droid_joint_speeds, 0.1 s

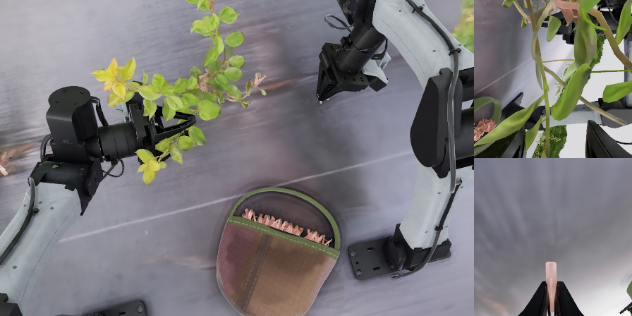R joints 0 126 99 -81 -24 92, 348 -240 41, -29 41 -86, -94 3 33, 7. L joints -20 97 52 8 65 -76, 311 41 163, 2 -97 -25, 34 -23 91, 44. Camera 135 -2 828, 16 -4 -99, -24 -97 0

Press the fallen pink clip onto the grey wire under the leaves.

[-0.03, 0.04, -0.07, 0.09, -0.07, 0.08, 0.98, 0.00, 0.00, 0.00, 0.00, 0.00, 0.00, 0.56]
